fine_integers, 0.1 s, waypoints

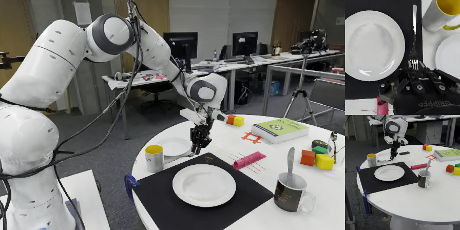R 584 117 76, -33 2 -94, -3 100 3, 23. Camera 126 -581 577, 42 83 -37, 89 -46 -4
58391,11695,7555,556,-28047,-314,2252

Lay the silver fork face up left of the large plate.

60053,12313,4774,309,-28218,-134,0
